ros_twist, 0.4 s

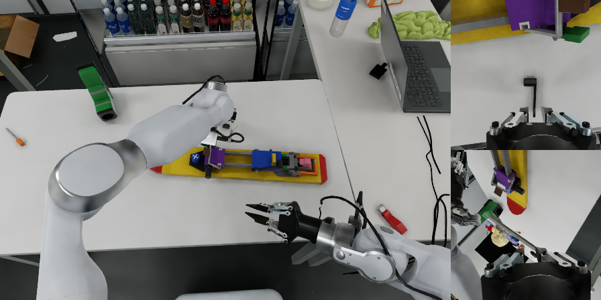R 377 -26 192, 41 84 -36, -77 10 -63, 19. L 749 22 57, 55 -13 -82, 23 97 0, 21. Camera 168 37 896, 47 -1 -88, -3 -100 0

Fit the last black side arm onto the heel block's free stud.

right_twist: {linear: {x: -0.017, y: 0.018, z: 0.012}, angular: {x: -0.20, y: -0.21, z: 0.15}}
right_gripper: {position: 0.018}
left_twist: {linear: {x: 0.001, y: 0.001, z: 0.001}, angular: {x: 0.01, y: 0.00, z: 0.00}}
left_gripper: {position: 0.020}
